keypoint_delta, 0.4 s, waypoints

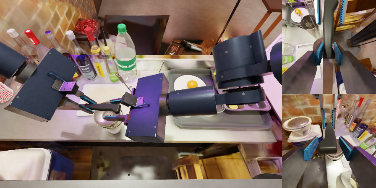R -89 350 169, -86 48 15, 17 -1 99, 47. L -154 351 181, 57 82 -8, -14 0 -99, 22. Base. Head 0 57. Camera 618, -1 84 54, 100 1 0

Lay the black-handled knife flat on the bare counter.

R518466497501499503500501494 L500500500503500522497500478 B500500500 E500500
